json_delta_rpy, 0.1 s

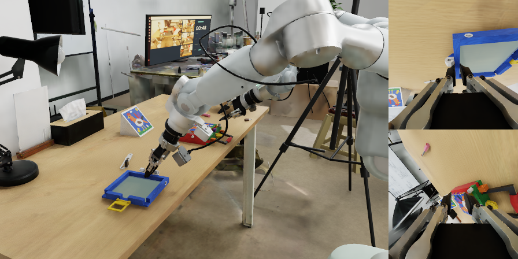R 570 -112 81, 81 -8 -59, -46 54 -71, 32. L 620 371 27, 51 5 -86, -10 100 0, 11. Camera 121 1120 484, 40 -86 -33, -91 -42 0

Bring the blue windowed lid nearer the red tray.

{"right": {"position": {"x": 3.2, "y": -3.4, "z": 1.0}, "rotation": {"roll": -1.7, "pitch": 0.1, "yaw": 1.1}, "grip": 0.32}, "left": {"position": {"x": -5.0, "y": -8.6, "z": -0.3}, "rotation": {"roll": 0.0, "pitch": 0.2, "yaw": -1.1}, "grip": 0.00}}
